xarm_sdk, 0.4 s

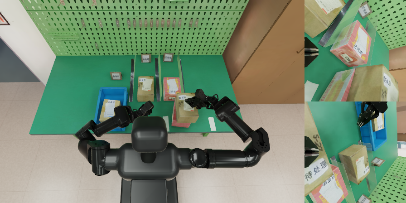R 442 -277 284, 42 67 -61, 89 -45 12, 0. L 446 -25 199, 64 -56 -52, -74 -62 -26, 0. Camera -170 -5 1337, 50 -2 -86, -1 -100 1
right.set_servo_cartesian([442.5, -276.7, 283.9, 169.2, -51.9, 71.7])
right.set_gripper_position(0)
left.set_servo_cartesian([446.0, -24.9, 199.4, -153.6, -54.3, -72.4])
left.set_gripper_position(0)

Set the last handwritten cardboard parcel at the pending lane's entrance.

right.set_servo_cartesian([445.2, -342.2, 283.4, 172.3, -51.6, 67.8])
right.set_gripper_position(2)
left.set_servo_cartesian([445.5, -81.2, 201.3, -160.8, -56.7, -65.4])
